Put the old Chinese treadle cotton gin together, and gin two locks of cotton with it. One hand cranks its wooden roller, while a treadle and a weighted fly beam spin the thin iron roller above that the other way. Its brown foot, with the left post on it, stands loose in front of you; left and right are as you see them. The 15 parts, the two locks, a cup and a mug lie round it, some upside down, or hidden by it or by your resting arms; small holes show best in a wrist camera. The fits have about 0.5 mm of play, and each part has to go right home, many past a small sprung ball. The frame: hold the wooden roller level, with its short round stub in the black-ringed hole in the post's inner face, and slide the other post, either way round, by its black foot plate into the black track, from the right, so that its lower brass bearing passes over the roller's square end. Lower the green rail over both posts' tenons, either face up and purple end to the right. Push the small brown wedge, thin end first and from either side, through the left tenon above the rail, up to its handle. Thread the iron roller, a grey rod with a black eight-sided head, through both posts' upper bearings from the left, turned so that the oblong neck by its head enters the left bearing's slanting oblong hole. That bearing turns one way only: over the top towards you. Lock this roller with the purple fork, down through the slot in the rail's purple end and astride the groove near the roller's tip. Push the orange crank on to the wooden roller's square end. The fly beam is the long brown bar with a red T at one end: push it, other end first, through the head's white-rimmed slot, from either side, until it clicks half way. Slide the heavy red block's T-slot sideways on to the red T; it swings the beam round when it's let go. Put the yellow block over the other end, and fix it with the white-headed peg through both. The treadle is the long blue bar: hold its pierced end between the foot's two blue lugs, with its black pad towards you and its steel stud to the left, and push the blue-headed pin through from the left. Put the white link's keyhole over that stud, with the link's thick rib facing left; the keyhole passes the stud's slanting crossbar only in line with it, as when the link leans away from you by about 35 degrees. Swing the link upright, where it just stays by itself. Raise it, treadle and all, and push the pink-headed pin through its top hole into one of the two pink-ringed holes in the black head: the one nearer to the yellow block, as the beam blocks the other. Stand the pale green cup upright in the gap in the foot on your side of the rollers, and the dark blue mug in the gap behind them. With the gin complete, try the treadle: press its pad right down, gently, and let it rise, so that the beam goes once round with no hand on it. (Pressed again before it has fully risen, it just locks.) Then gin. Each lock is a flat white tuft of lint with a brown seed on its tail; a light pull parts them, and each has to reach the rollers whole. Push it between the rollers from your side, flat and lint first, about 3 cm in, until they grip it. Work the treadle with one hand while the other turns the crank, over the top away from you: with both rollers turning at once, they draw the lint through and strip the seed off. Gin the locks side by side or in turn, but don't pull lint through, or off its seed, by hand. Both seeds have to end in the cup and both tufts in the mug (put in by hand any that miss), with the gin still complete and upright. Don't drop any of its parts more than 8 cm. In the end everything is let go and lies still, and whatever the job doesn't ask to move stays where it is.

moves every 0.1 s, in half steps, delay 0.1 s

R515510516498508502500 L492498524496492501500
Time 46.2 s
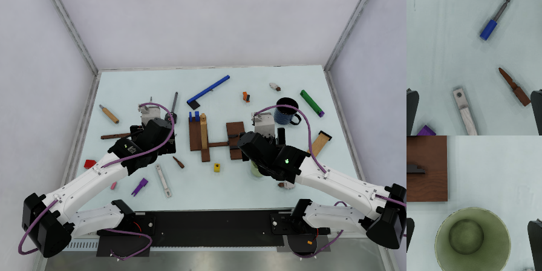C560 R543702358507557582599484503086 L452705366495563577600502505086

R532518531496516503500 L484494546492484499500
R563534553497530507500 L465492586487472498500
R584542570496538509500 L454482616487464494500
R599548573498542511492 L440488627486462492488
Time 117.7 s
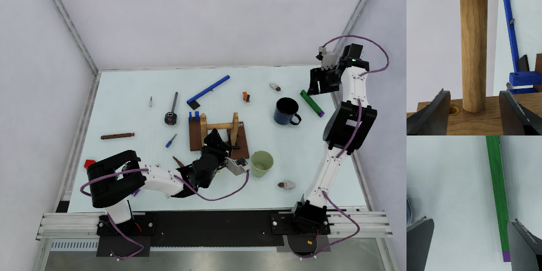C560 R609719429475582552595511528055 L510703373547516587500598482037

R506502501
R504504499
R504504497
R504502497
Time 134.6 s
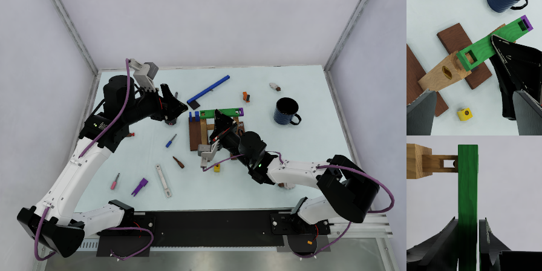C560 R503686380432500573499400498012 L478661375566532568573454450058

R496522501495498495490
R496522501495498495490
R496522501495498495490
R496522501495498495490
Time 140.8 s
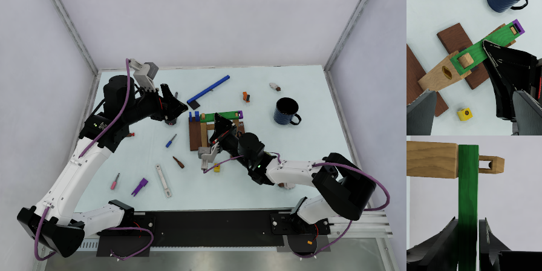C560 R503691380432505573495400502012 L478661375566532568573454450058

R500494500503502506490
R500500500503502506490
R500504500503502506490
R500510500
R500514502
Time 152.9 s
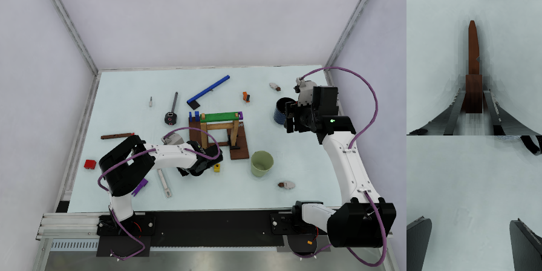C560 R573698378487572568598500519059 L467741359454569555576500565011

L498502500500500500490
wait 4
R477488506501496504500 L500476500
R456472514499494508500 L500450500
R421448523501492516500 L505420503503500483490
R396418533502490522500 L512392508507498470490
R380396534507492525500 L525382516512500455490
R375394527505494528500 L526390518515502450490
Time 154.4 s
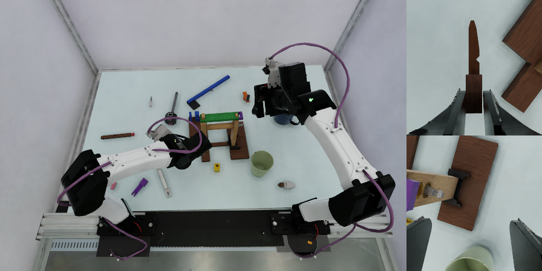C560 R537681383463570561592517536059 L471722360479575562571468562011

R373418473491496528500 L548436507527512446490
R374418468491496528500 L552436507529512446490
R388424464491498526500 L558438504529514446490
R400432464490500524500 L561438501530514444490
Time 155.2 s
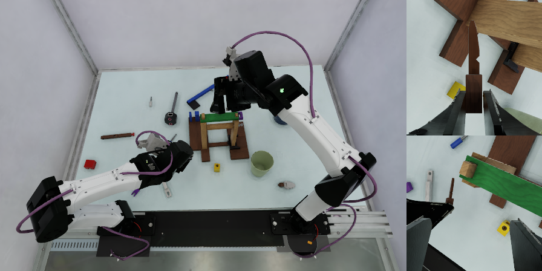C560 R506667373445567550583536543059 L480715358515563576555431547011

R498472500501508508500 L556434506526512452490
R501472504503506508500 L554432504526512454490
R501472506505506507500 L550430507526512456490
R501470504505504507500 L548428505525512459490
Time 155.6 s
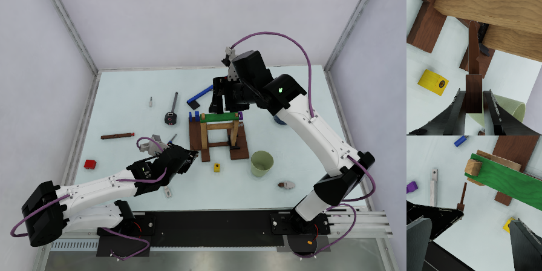C560 R505667373446568549584537540059 L486712358529552580543418538011

R498472502505504505500 L544426506525512461490
R500476502505502505500 L542424508525512461490
R500486502 L538424507527512460490
L534424508526512463490
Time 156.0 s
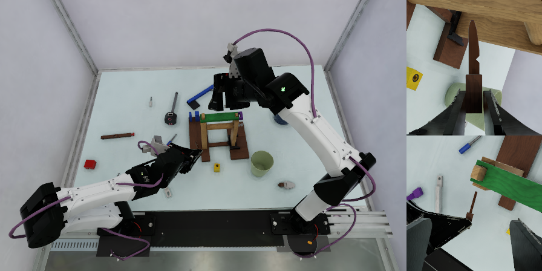C560 R505664373445565552583539540059 L490710358538542582533411531011

L532420506528512464490
L530414507528510464490
L524414510528510464490
L520416510528510466490
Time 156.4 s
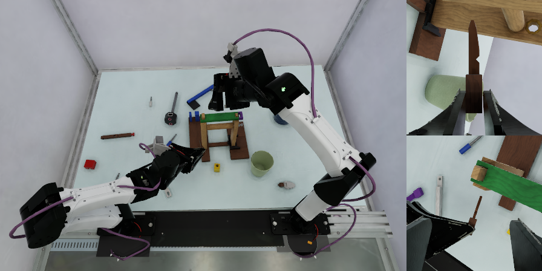C560 R505664373445565552583539540059 L493706358545532583525406523011

L516416511528508466490
L516416511529508468490
L514416510529508468490
L512418512529508470490
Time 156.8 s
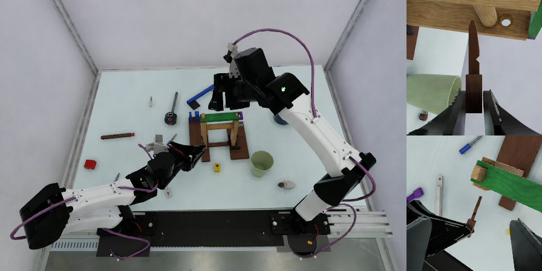C560 R505664373445565552583539540059 L494701360550521584516402515011

L509422515529508472490
L507422515530508474490
L504424522528508476490
L503426526527508479490
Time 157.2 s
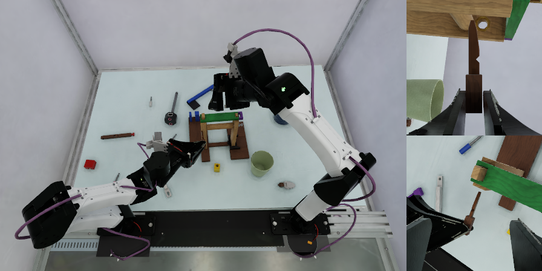C560 R505664373445565552583539540059 L494698362552512585509401508011

L504432520523508481490
L508440509519508484490
L505440507520504486490
L503440506518502487490
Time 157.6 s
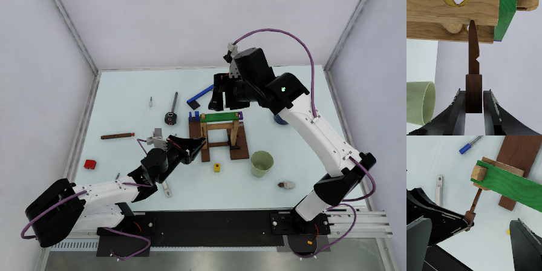C560 R505664373445565552583539540059 L494696364555508583507400505011

L501442506518500487490
L501444508516500487490
L501446506516500487490
L499454506512500490490
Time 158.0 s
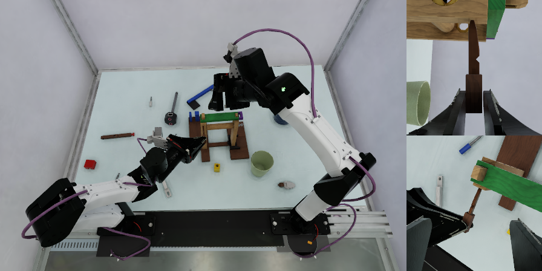C560 R505664373445565552583539540059 L495694364557505582505400502011

L499460506510498490490
L499470506507498493490
L499474506505496493490
L501486504
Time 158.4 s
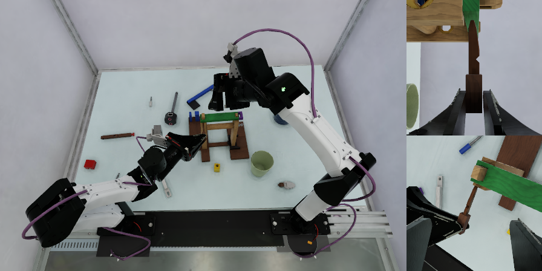C560 R505664373445565552583539540059 L495688365556497583500400497011

L502504500
L503514495495502505490
L503516495495502505490
L503518495495502505490
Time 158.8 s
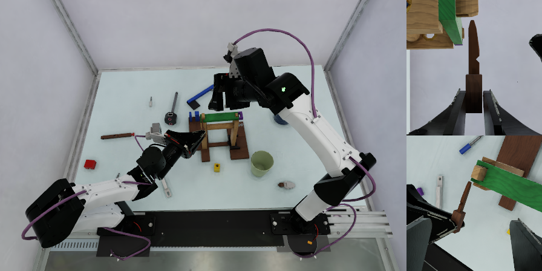C560 R505663373445565552583539540059 L494687366555496584498400496011

L504518497495502505490
L502516498495502505490
L502512500
L502508498
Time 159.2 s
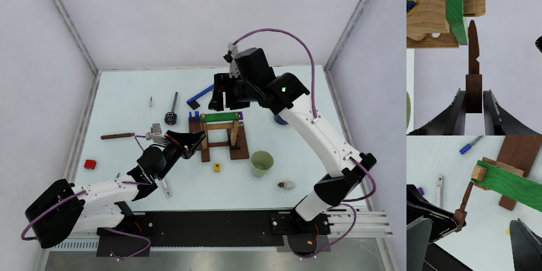C560 R505663373445565552583539540059 L494689366555499584501400498011

hold
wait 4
L505496503
L509496506
L511496506
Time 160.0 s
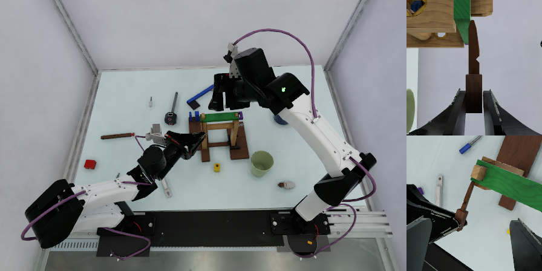C560 R505664373445565552583539540059 L494689366555499584501400498011

L511498504
L507500503
L504500501
L504500501
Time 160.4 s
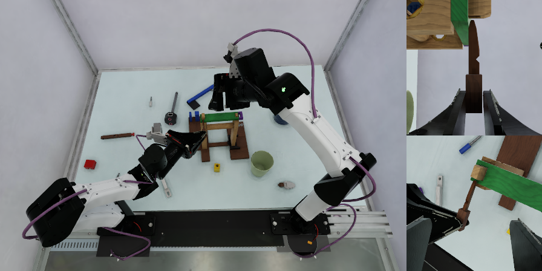C560 R505664373445565552583539540059 L495689366555500584502400499011

L504500501
L504498501
hold
hold
hold
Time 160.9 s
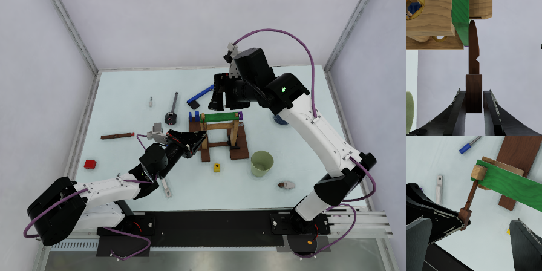C560 R505664373445565552583539540059 L495689367555500584501400499011

hold
L499498504502500498490
L499498506
L498498511
L498498511
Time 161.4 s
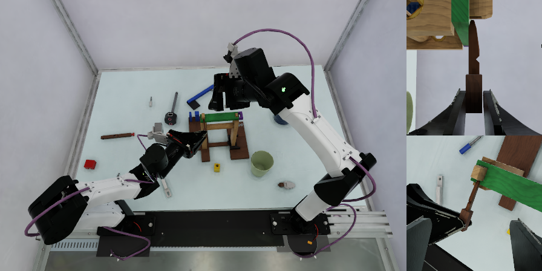C560 R505664373445565552583539540059 L496689367555499583501400498011

L498496513
L495496515
L494498513
L494498511
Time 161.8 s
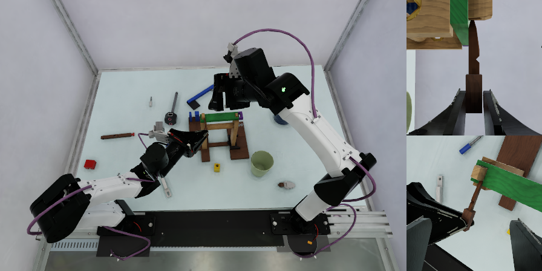C560 R505664373445565552583539540059 L497689367557499582500400498011

L492498512
L492498512
L492498512
L492498512
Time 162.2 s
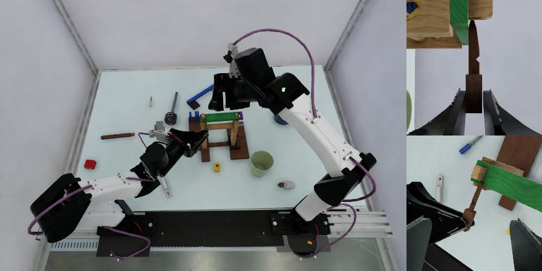C560 R505664373445565552583539540059 L497689367558499582500400498011

L492498510
L492498510
L491498508
L491498508
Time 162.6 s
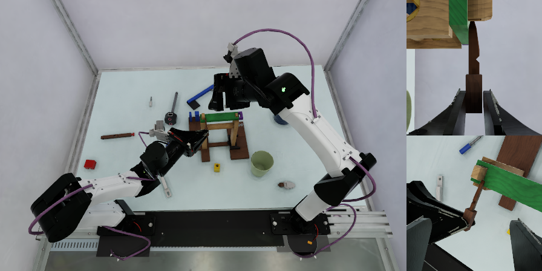C560 R505664373445565552583539540059 L497689368558499581500400498011

L491500508
L493500507
L493500507
L493500507
L493500507
L493500505
L493500505
L493500505
L493500505
L493500505
L498498500500498500490
L501498494
L504498489500500500490
L499498486
L495498483500496498490
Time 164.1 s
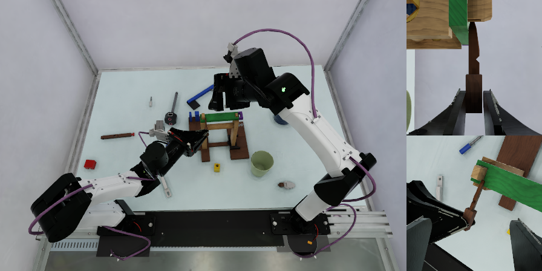C560 R505664373445565552583539540059 L497689368558499582500400498011

L492500479
L494500479
L496500478
L498500480
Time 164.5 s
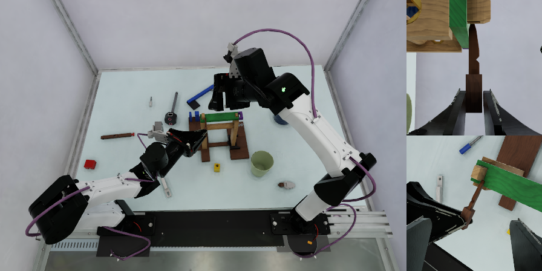C560 R505664373445565552583539540059 L496689368555499584501400499011

L500500480
L502500479501504496490
L502500479501504496490
L503502481
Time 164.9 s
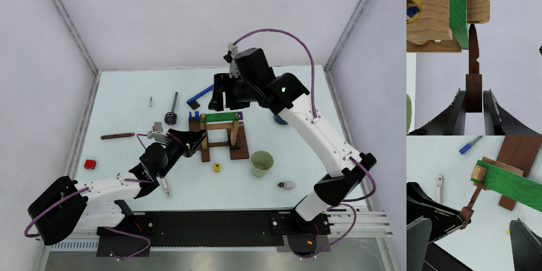C560 R505664373445565552583539540059 L495688367554499584500400498011

L509504484500508498490
L517508485500510500490
L518510487498512502490
L516510489499510504490
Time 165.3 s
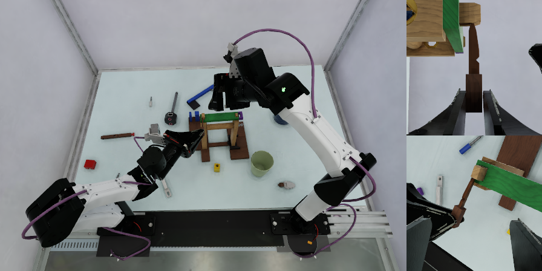C560 R505664373445565552583539540059 L493687367551496586497400497011

L514514489497510505490
L514514489497510505490
L513512492497508505490
L509510492499506504490
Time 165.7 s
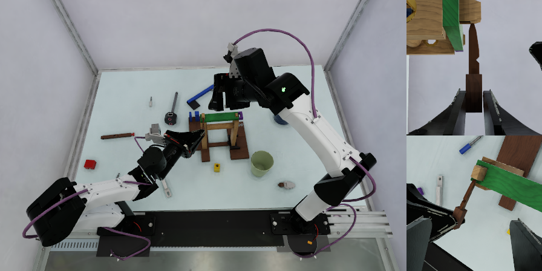C560 R505664373445565552583539540059 L494688366553496585498400497011

L505506495
L502506498
L500506500
L500506500
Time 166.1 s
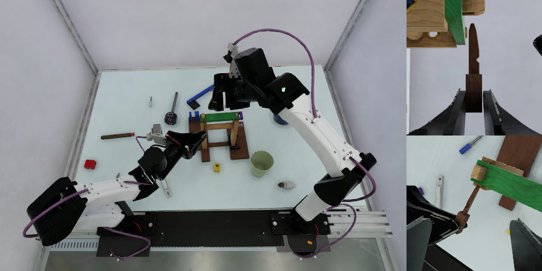C560 R505664373445565552583539540059 L495688366555497584498400497011

hold
hold
hold
hold
L496504499
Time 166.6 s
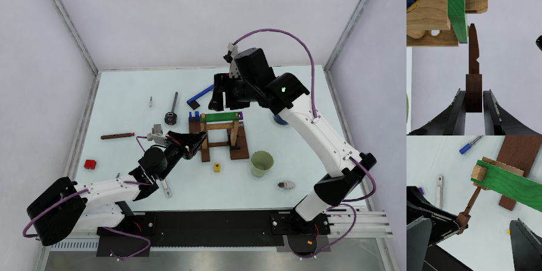C560 R505664373445565552583539540059 L495688365555497583499400498011

L493506495498498502490
L492506501
L494502509
L492494514
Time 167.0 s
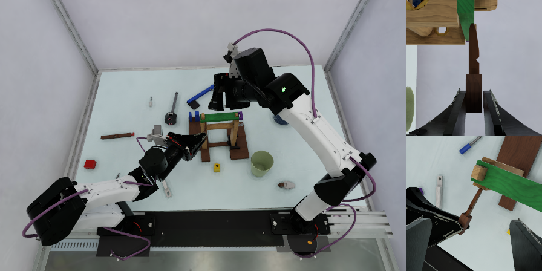C560 R505664373445565552583539540059 L495690365555499583501400499011

L496494511
L496492509
L497490507
L497488505
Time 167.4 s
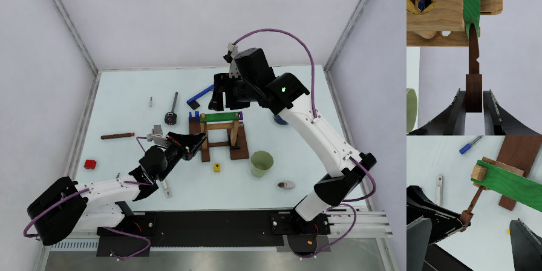C560 R505664373445565552583539540059 L495691366555500583501400499011

L497488505
L499488504
L499488504
L499488504
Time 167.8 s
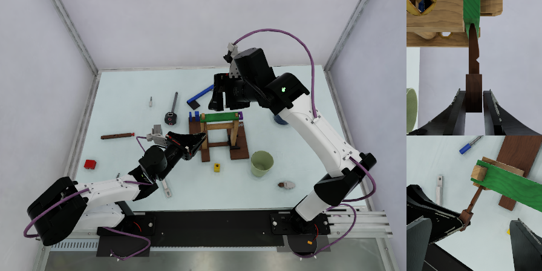C560 R505664373445565552583539540059 L495691366555500583501400499011

L499488504
L498488502
L498488502
L498488502
L498488502
L500488502
L500488502
L500490502
L500490502
L500490502
L498492502
L498492502
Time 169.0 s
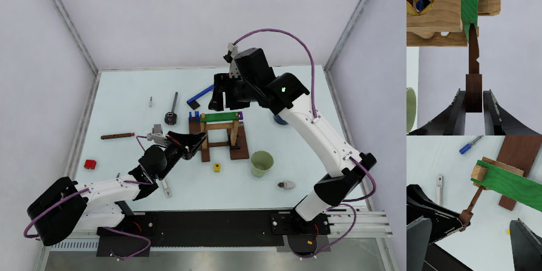C560 R505664373445565552583539540059 L495690366556500583501400499011

L498494502
L498494502
L498494502
L498494502
L498494502
L498494502
L498496502
L498496502
L498496500
L498496500
L498496500
L500494498502492498490
L501494496501488496490
L501496494499484496490
L504512487496486501490
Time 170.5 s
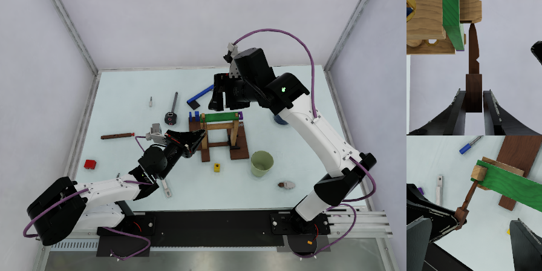C560 R505664373445565552583539540059 L494685367550494587496400495011

L505528485493488505490
L504534487491490508490
L504536497492494510490
L505538503492498510490
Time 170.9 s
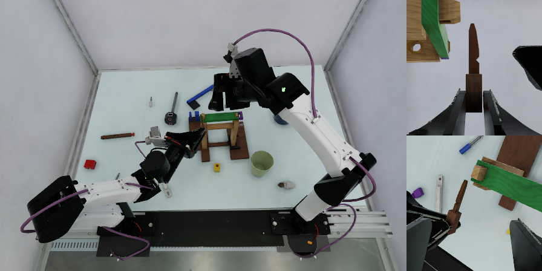C560 R505664373445565552583539540059 L493683366542492590494400494011

L507542507492504512490
L512546500490508514490
L513550495490508514490
L517550491490510514490
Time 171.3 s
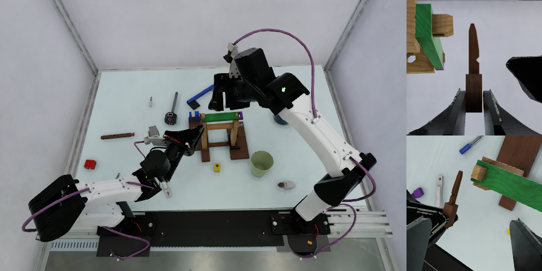C560 R505664373445565552583539540059 L492682368539491592492401493011

L518550488490510514490
L518552488488512514490
L518552488489512516490
L516550489490510514490
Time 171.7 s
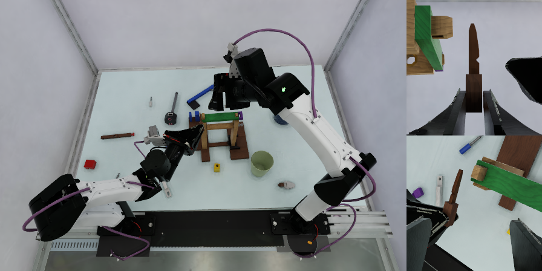C560 R505664373445565552583539540059 L492682368539491591492401493011

L514546489490510514490
L510538490492508512490
L502526491495504507490
L501524494495504507490
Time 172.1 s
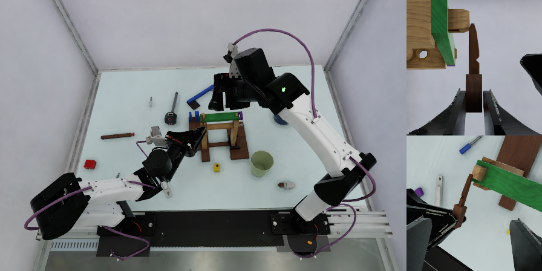C560 R505664373445565552583539540059 L494685368542494590495400495011

L499524494495502507490
L499524496495502507490
L498522498495500507490
L496510503
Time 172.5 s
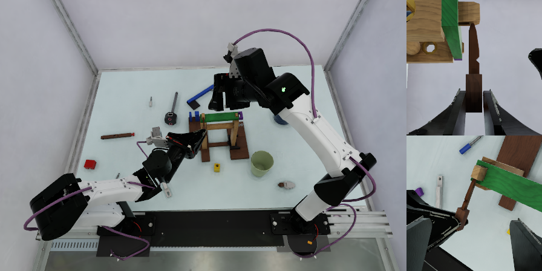C560 R505664373445565552583539540059 L494688367544497590498400498011

L497494505
L497494505
L497494505
L497494505
L498494502
L498494502
L498494502
L498494502
L498494502
L498494502
L499496506
L501496508
L500496512
L503496516
L503496514
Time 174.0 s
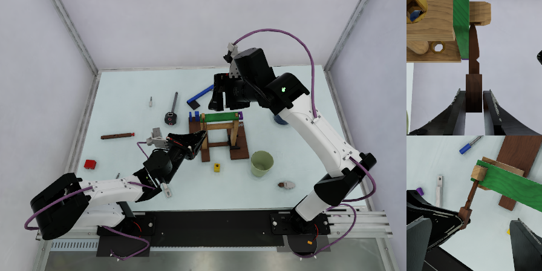C560 R505664373445565552583539540059 L494689367544498590499400498011

L502496512
L501496506
L503496504
L501496504
L501496504
L503496504
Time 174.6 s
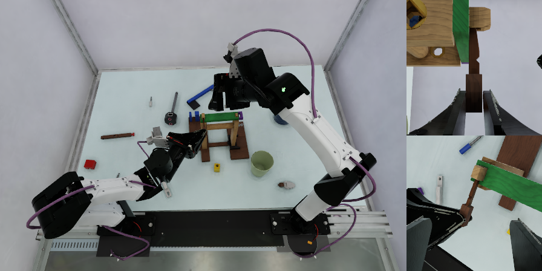C560 R505664373445565552583539540059 L494689368544498590499400498011

L503496504
L502498502
hold
hold
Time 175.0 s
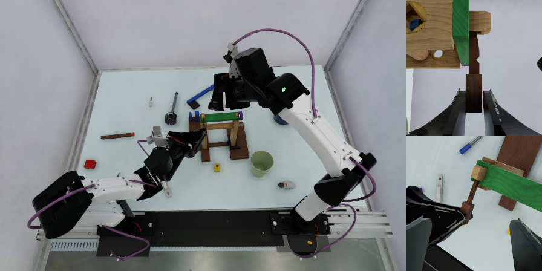C560 R505664373445565552583539540059 L494689369544498590499400498011

hold
L498498509
L495498515
L494496523
L497498525
L497498519
L497496517
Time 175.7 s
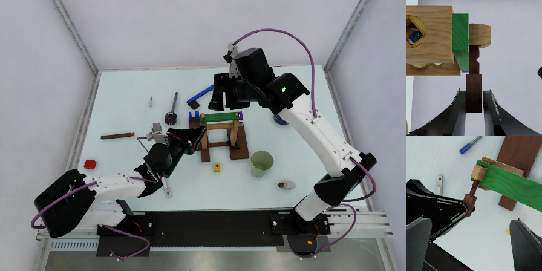C560 R505664373445565552583539540059 L494689372544498590499400498011

L497498515
L497498517
L493496520502496498490
L491498518502494498490
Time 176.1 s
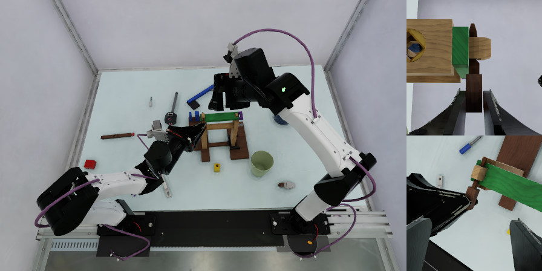C560 R505664373445565552583539540059 L494689375544498590499400498011

L489496518502492498490
L488496514500492498490
L490496510500494498490
L490496510500494498490
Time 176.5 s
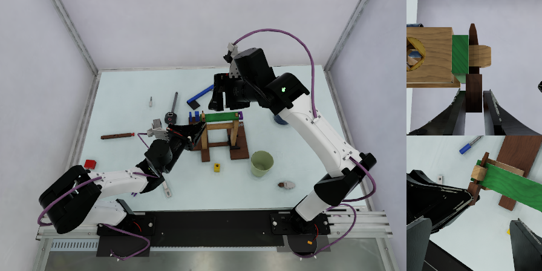C560 R505664373445565552583539540059 L494689376544498590499400498011

L490496510500494498490
L490496510500494498490
L490496510500494498490
L490496510500494498490
L490496510500494498490
L490496510500494498490
L490496510500492498490
L490496510502492500490
L490498510502492500490
L490496510502492500490
L495496505500496500490
L498498502500498500490
L498498502500498500514
L498498502500498500508
L498498502500498500506
